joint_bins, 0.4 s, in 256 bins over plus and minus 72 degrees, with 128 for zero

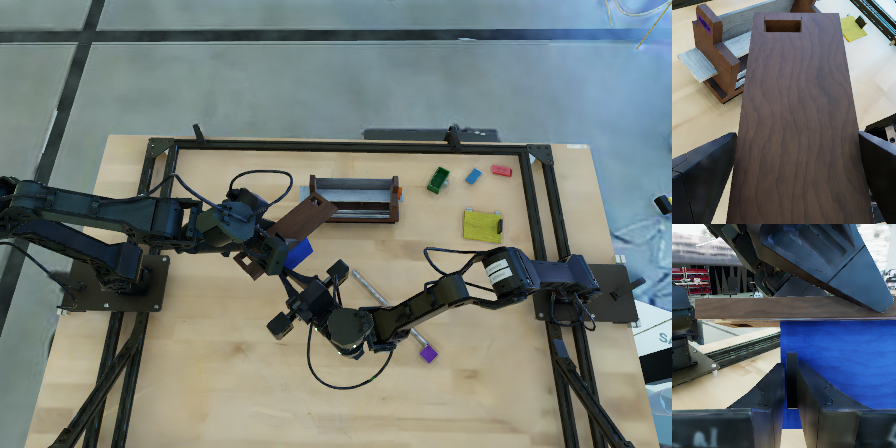R joints 18 140 85 57 61 -2, -11 125 140, 71 71 1, 71 -71 0, 6. L joints 1 66 44 -22 -19 -44, 52 131 176, 32 -67 -67, -67 -66 34, 70. Camera -311 15 1023, 42 1 -91, 2 -100 0

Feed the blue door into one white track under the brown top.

130 133 138 123 130 128 0 128 128 128 128 128 128 180
